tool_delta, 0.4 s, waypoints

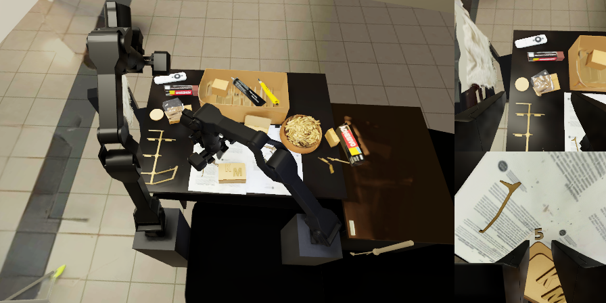R -34 895 426, 9 99 -11, 73 1 69, 22. L -243 601 583, 0 84 55, 100 0 -1, 67. Camera 934, 1 89 46, 100 -1 0

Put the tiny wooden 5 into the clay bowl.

R501501525499496500501 L500500500500500500499
